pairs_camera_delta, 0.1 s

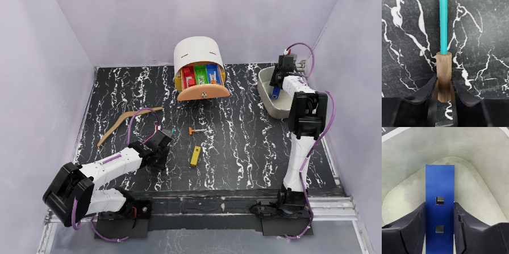R 433 -217 1153, 29 -25 92, 93 29 -22, 32. L -128 159 980, 12 13 98, 97 21 -14, 17. Camera 951, -3 -50 -86

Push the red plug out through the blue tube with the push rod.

R: position x=+6 y=+8 z=+13 rotation rx=-0.7 ry=+0.9 rz=+0.5 grip=-32 | L: grip=-17
